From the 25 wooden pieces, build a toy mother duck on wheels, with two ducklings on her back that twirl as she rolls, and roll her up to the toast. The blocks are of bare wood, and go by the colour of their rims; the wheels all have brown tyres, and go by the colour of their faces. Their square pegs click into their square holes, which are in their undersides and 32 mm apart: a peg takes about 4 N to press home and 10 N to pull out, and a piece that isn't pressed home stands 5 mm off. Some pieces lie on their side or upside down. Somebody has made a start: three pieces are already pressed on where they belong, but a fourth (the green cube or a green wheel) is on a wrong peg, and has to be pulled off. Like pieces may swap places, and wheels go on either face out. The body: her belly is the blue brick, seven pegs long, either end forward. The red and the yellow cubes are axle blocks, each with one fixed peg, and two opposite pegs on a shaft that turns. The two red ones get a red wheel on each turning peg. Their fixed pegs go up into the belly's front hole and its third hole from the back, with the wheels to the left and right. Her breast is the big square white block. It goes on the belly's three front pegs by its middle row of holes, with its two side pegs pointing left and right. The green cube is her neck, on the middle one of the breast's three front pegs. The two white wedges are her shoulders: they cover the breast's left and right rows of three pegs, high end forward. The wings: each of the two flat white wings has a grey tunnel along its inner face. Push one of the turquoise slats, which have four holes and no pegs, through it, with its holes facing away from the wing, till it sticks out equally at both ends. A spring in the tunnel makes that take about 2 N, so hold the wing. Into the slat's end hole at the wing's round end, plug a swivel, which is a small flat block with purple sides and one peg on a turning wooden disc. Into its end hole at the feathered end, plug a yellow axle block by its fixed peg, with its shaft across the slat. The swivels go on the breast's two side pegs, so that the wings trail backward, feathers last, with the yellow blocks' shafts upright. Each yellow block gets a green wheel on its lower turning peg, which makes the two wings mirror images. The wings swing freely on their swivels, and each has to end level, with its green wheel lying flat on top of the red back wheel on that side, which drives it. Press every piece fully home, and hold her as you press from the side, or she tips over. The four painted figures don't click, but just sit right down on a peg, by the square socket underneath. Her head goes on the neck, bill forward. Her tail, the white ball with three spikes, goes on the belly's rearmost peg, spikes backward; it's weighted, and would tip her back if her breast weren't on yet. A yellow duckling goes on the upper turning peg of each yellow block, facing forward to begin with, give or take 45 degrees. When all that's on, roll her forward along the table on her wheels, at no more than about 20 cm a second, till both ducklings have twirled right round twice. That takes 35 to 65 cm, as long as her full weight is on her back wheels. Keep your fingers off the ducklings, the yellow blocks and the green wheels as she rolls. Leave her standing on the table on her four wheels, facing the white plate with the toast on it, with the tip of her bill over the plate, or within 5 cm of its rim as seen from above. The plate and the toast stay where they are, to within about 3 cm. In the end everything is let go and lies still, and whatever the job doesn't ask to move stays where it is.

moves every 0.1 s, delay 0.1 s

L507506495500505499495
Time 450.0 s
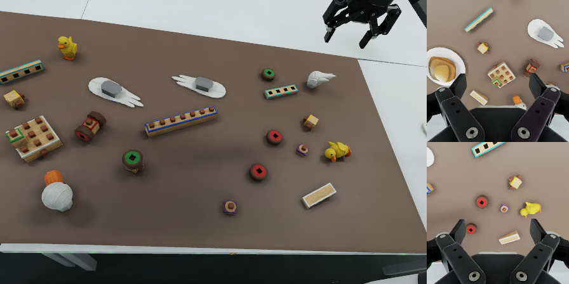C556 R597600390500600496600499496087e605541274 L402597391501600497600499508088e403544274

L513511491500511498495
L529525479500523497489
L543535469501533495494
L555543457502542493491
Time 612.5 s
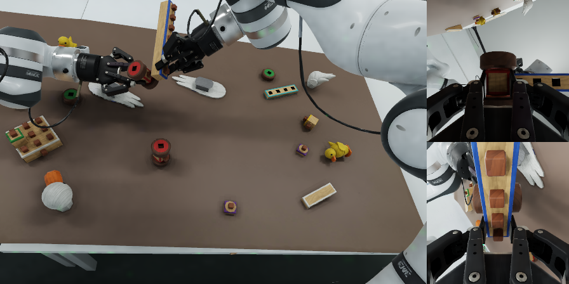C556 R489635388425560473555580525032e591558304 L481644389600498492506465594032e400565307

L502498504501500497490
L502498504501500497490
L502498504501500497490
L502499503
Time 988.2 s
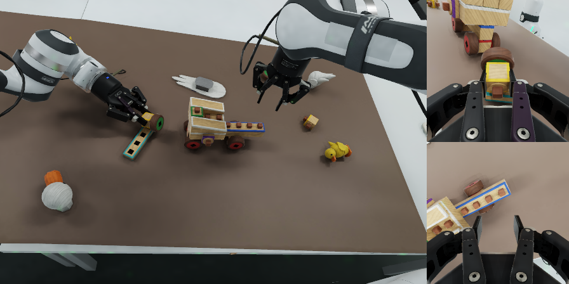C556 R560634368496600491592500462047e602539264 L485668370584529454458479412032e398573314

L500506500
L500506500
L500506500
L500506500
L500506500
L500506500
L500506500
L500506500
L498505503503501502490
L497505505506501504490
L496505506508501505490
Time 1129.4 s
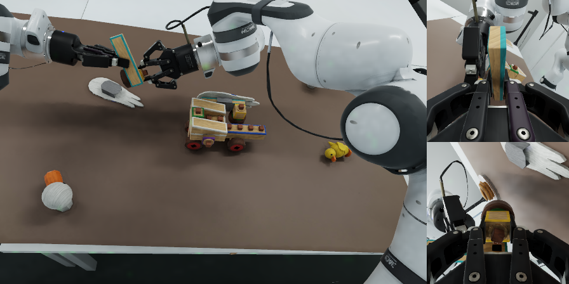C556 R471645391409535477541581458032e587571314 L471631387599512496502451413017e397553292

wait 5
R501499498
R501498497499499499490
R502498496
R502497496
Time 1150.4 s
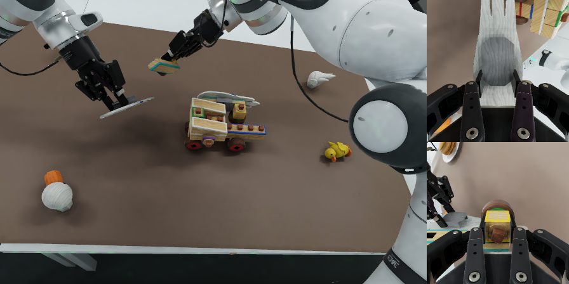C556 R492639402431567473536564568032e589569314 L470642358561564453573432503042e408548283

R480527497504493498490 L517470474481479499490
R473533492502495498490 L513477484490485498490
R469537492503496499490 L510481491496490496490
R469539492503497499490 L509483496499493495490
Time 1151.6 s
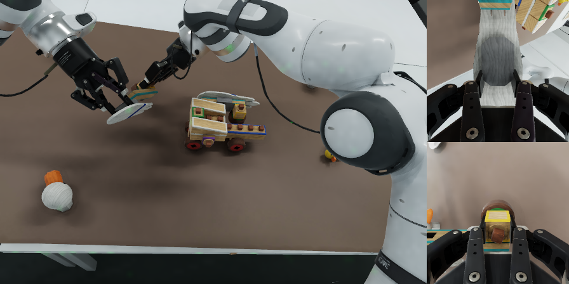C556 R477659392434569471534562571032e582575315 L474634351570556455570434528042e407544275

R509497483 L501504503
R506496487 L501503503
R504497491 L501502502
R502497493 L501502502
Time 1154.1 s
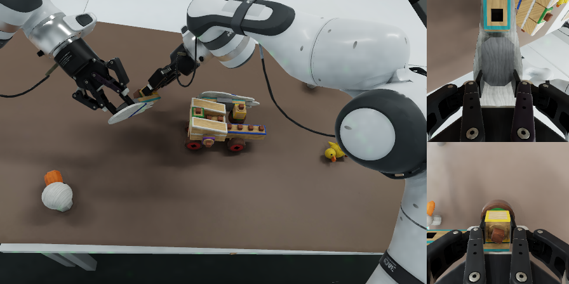C556 R479658387433568471530561573032e583570312 L475635352570556456570433527042e407544275

R500501498
hold
hold
hold
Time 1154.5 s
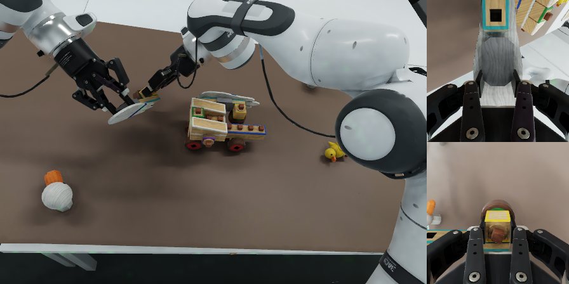C556 R479659387432567471529561573032e584570312 L475635351570555455570433527042e407544275

hold
R499499498
hold
hold
R500499499
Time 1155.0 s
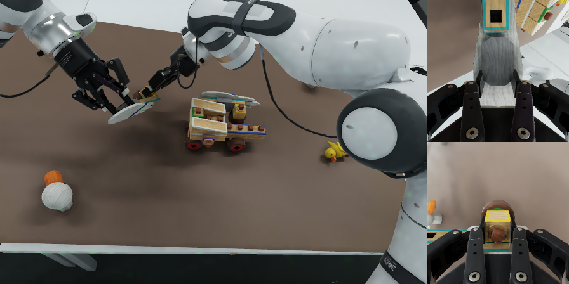C556 R479658387432567470529562573032e584570313 L475635351570555455570433527042e407544275

R501499499
R501499499
R501499499
R501499499
R501499499
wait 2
R502500498
R503501497
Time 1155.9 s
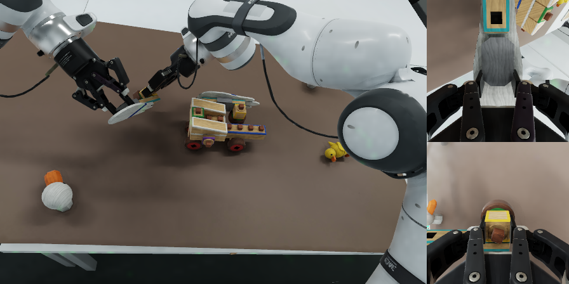C556 R479658386432567470529562573032e584570312 L475635351570555455570434527042e407544275

R502501496
R502501495
R501499494499500499490
R500498493
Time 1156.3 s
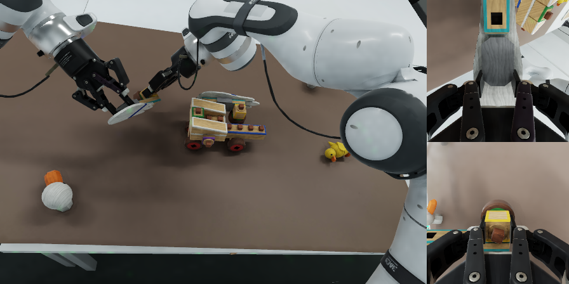C556 R480658386432567471529562573032e584569312 L475634351570555455570434527042e407544275

R499496492 L499501502
R498495491 L499501502
R497495491498501499490 L499501502
R497495491 L499501502
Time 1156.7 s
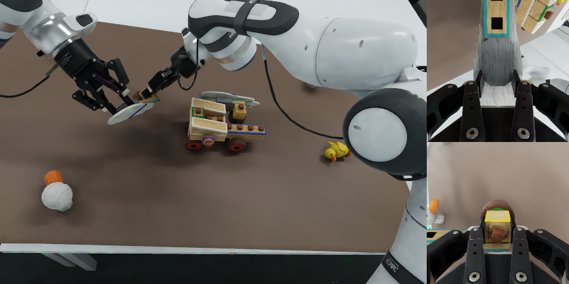C556 R479657384432567471529562573032e585568311 L475634351570555455570434527042e407544275

R497495491498502498490 L499501502
R496495490497502498490 L499501502
R496495490497501499490 L499501502
R495495490497501499490 L499501502
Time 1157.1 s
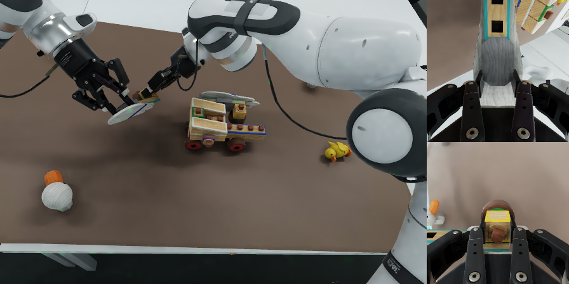C556 R479656384432568472531561573032e585567310 L475634351570555455570434527042e407544275

R495495490497500499490 L499501502
R495495490497500499490 L499501502
R495495490497500499490 L500501502
R495495490497500499490
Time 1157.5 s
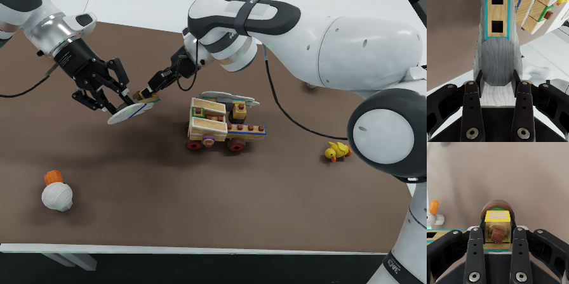C556 R479656384432568473531561573032e585566310 L475634351570555455570434527042e407544275

R495495490497500499490
R495495490497499500490
R495495490
R495497493
R496500497
R496500497
R497501499
R498503502498498500490
R498504503
R499506506
R500508508
R500509510499497500490
R500509509
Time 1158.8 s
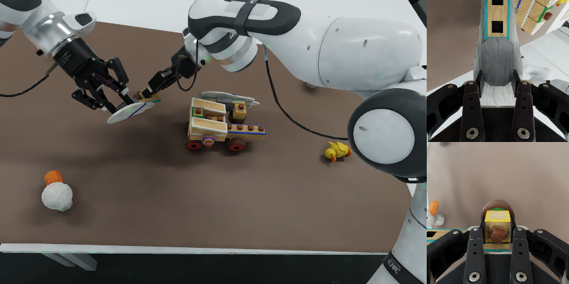C556 R480657384432568473532561572032e585566310 L474634352570555455570434527042e407544275

R500509509
R500509508499497500490 L500501498
R500509507499497500490 L500501498
R500509507499497500490 L500501498
R500508507499497500490 L500500498
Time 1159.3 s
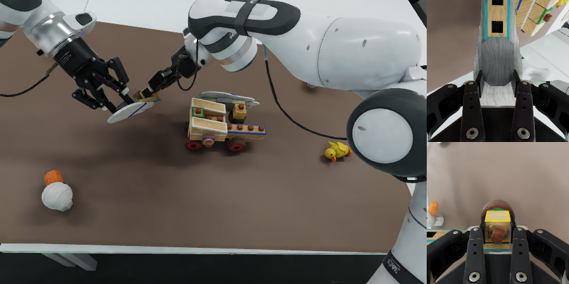C556 R480657385432567472531562572032e585567310 L474635352570556456570434527042e407545276

R500508508 L500500498
R500506508 L500499498
R500503508 L500498498
R500501505 L500498498
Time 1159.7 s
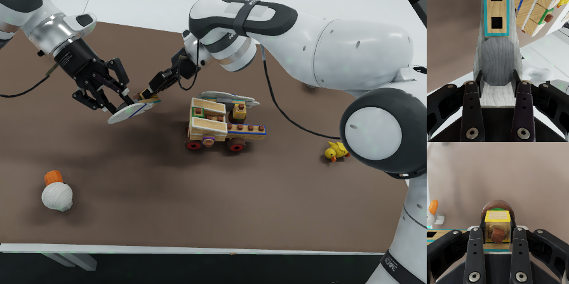C556 R480659386431566470530563572032e584569312 L475635352570556455570434527042e407545276

R500498502 L500498498
R500497500 L500498498
R499497499 L500498498
R499498498 L500498498
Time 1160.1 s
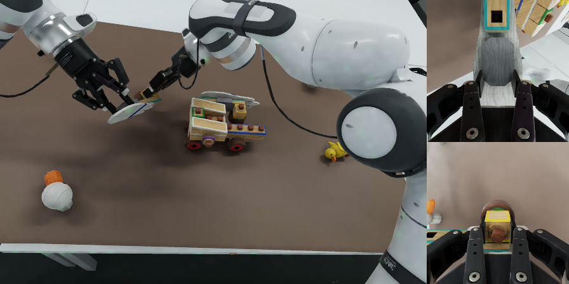C556 R480659387432567470529562573032e584570313 L475635352570556456570434527042e407545276

R500498498 L500498498
R500498498 L500498498
R501498499 L500498498
R501498499 L500498498
R501498499 L500498498
R501498499 L500499498
R501498499 L500499498
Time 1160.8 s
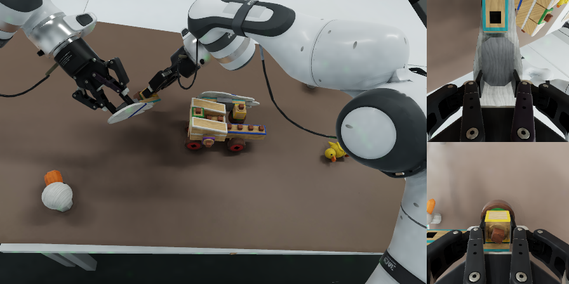C556 R479659387432567470529562573032e584570313 L475635352570556455570434527042e407545276

hold
hold
hold
R501501498
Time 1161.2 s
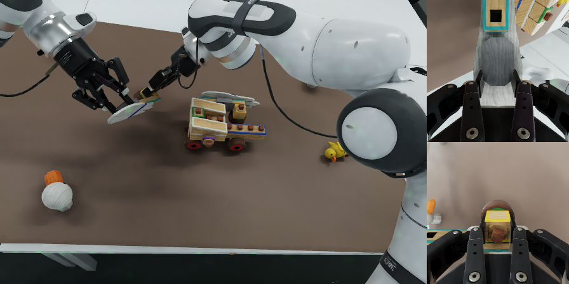C556 R479659387432567470529562573032e584570313 L475634352570555455570434527042e407545275

R501501498
hold
hold
hold
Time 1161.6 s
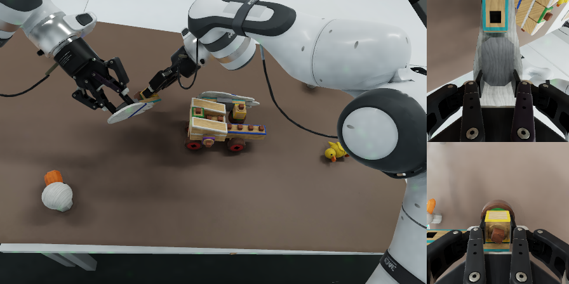C556 R480659386433567470530562573032e584570312 L475634351570555455570434527042e407545275

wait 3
R499500500
R499500499499501501490
R500500497
R500500496
R499499497
R499498497
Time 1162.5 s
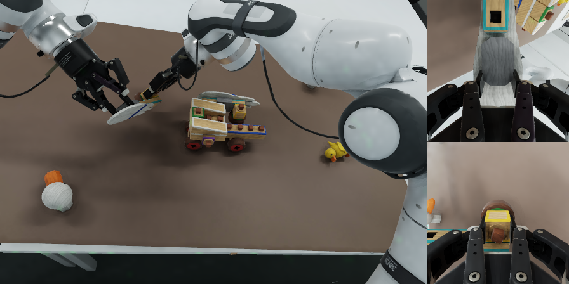C556 R480659386433568470531562572032e584569312 L475635351570555455570434527042e407545275

R499498498
R498498498
R498498498
R498498498
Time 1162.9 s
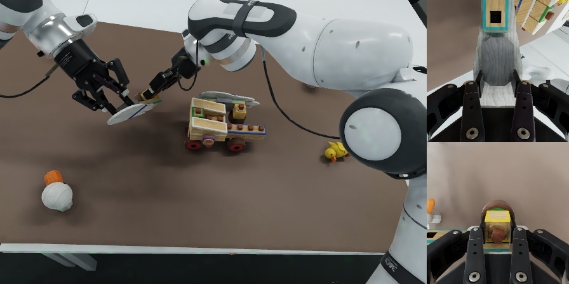C556 R480659386433568471531562572032e584569312 L475635351570555455570434527042e407544275

R499498499
hold
R500499498499499501490
R500500498
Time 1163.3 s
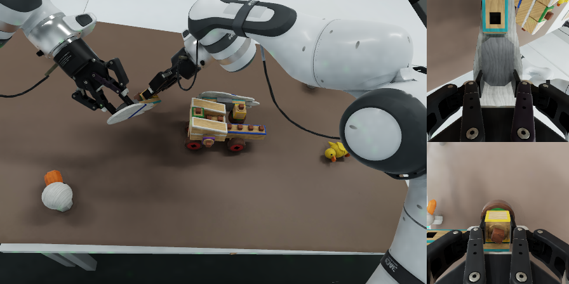C556 R480659385432567470531563571032e584569312 L474635351570555455570434527042e407544275

R500500498
R500500498
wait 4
R500500499
hold
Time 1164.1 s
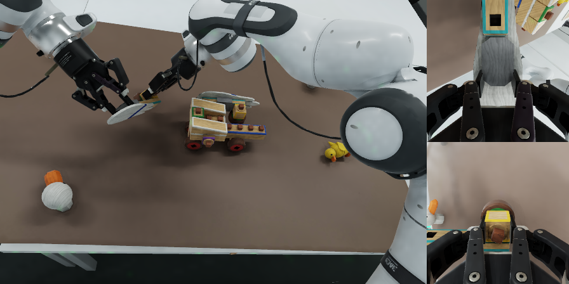C556 R480659385432567470530564571032e585569312 L475635351570555455570434527042e407544275

hold
hold
hold
hold
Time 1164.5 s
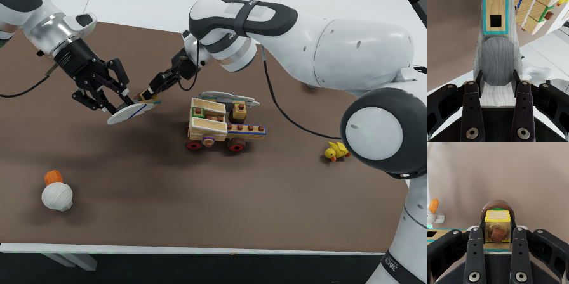C556 R480659384432566469529564571032e585569312 L475635351570556455570434527042e407544275

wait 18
R500501500
R502502500
R502502498
R503501497
R502500496
R501498494
R500496492
R500495491
R500494490499501500490
R501493490
R502492490
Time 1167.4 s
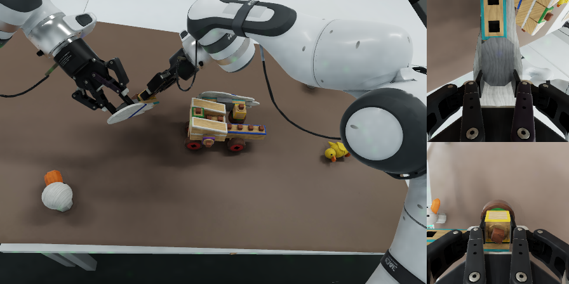C556 R478658383431566468528564571032e584569312 L475635351570556455570434527042e407544275

R502491489499502499490
R503492490499503499490
R505492491499503498490
R506493492499503498490
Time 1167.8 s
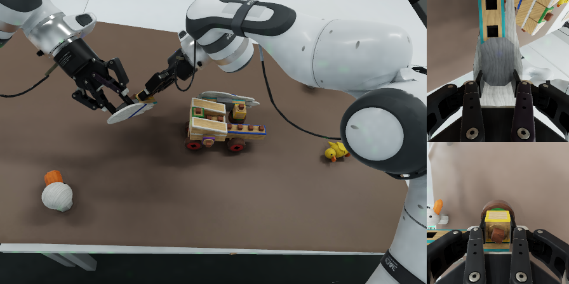C556 R477658383431565468528565571032e584569312 L474635351570556455570434527042e407544275

R506493492499503498490
R506493492499503498490
R506493492499503498490
R505493492499503498490
R504494493
R503494494
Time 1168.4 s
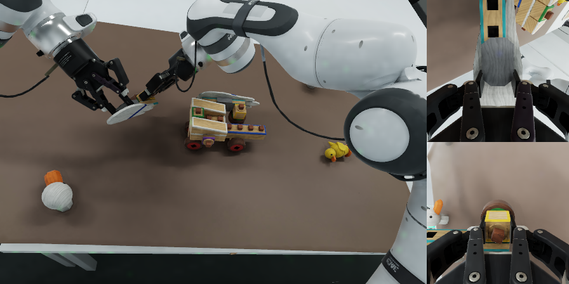C556 R478657382431566469531564570032e585567310 L475634351570555454570434527042e407544275

R501495496 L500501503
R499496497 L500502504
R498498498 L500503505
R497498499 L500503506
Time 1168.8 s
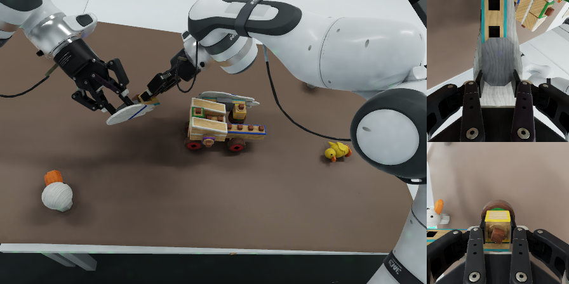C556 R479656381432567470532564570032e585565309 L475634350570554453570434527042e407544275

R497499499 L500504506
R499501502 L500504506
R500504505 L500504506
R501506507 L500504506
R502508509 L500504506
R503509511 L500504506
R504511513500498501490 L500504506
R505513515 L500504506
R505514517 L499504506
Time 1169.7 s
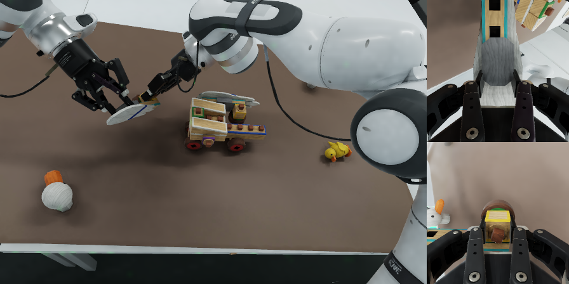C556 R480656381431566470532565569032e585566309 L475634350570555454570434527042e407544275

R505515517 L499503505
R504515515 L499503504
R504514514 L499502503
R505514513 L499502502
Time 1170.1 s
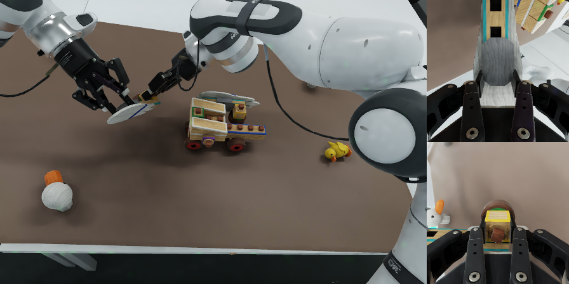C556 R480656382431566469532565569032e585566310 L475634351570555455570434527042e407544275

R505514513 L499502502
R505514513 L499502501
R505513512
R505512511
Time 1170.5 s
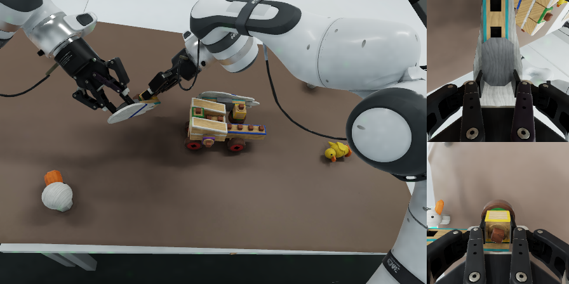C556 R480657383431565468531566568032e585567311 L475635352570556456570434527042e407545275

R505510510503499499490 L499499498
R506509509503499499490 L499498497
R506508508503499499490 L499497497
R506508508503499499490 L499497496
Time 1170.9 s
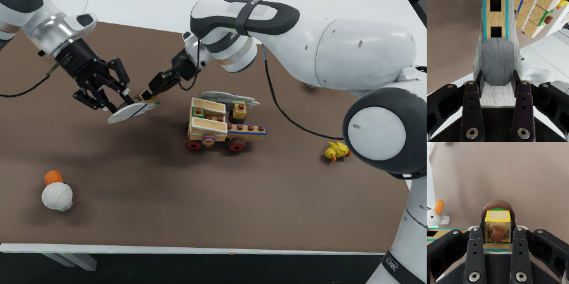C556 R479658383430564468530566569032e585569312 L475635352570556456570434527042e407545276

R506508508503499499490 L499497496
R506508508503499499490 L499497496
R506508508503499498490 L499497496
R506508508503499498490 L499497496
R506508508502499498490 L499497496
R506508508 L499497496
R506508507502499498490 L500497496
R506508507503500498490 L500497496
R503507504 L500497496
R498505500 L500497496
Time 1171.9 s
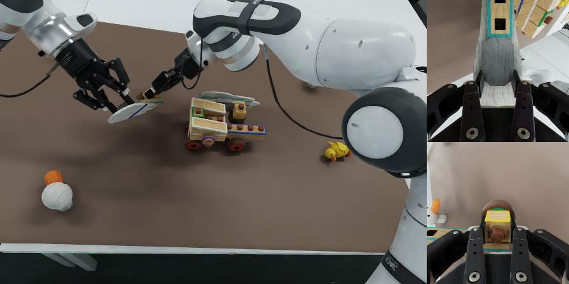C556 R482659386431565469530565570032e585569312 L475635352570556456570434527042e407545276

R496504498 L500497497
R495502498 L499497498
R495501499 L499497499
R495501499 L500498499
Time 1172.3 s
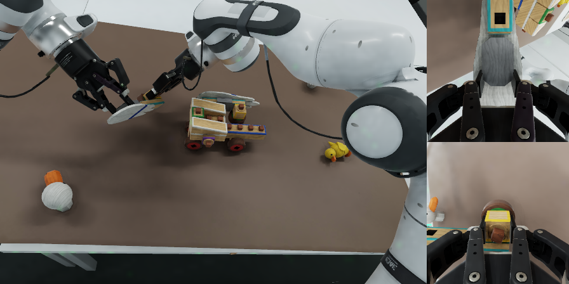C556 R482660385432566469530564570032e585569312 L475635351570555455570434527042e407545276

R496501499
R498500499
hold
hold
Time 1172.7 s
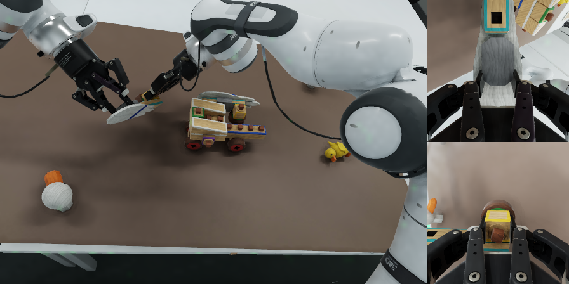C556 R481660385432566469530564571032e585569312 L474635351570555455570434528042e407545276

hold
hold
hold
hold
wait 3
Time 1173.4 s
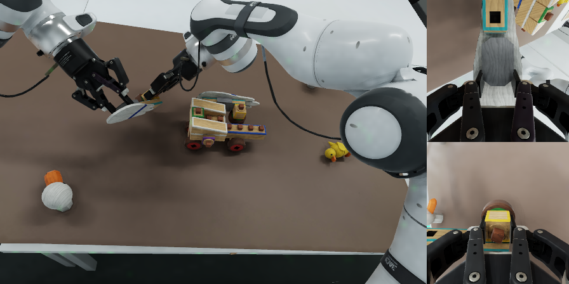C556 R481660385432566469530564571032e585569312 L474635351570555455570434527042e407545275

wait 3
R501499499
R500498498499500500490
R500498497
R500497496498499501490
R500497496
R500497497
R500497497
R500497497
R500497497
R500497497
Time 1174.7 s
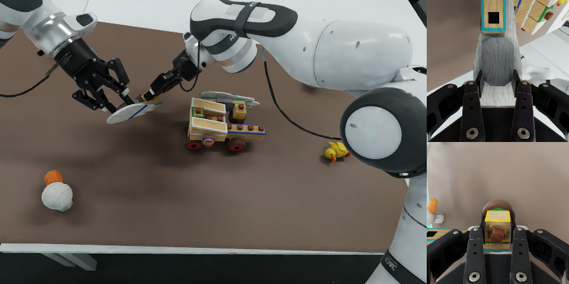C556 R481660385432566469531565570032e585569312 L475635351570555455570434527042e407544275

R500497498
R500497500
R500498501
R500498501
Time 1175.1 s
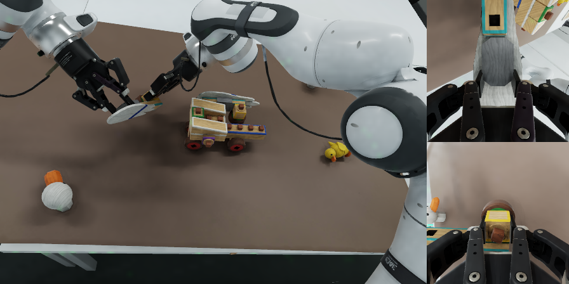C556 R481660384432566468530565570032e585569312 L475635351570555455570434527042e407544275

R499498501
R499498501
R499498501
R499498501
R499499501
hold
hold
R500501501
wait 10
R501502500
R502503499
R503503498
R503504497
R502502495
R501500493
R500499492501500499490
R500497491
